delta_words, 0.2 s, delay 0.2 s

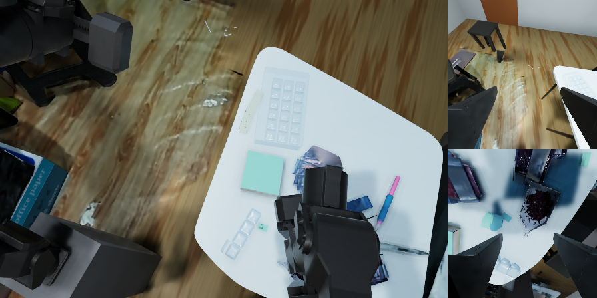R 120 627 17, -1 100 -4, 10 -4 -99, 69. L -178 399 333, 32 64 69, 91 -1 -41, 86. Camera 683, 0 94 33, 100 0 0

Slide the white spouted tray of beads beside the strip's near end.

R right 31 down 12 near 17 cw 20 tipright 1 open 1
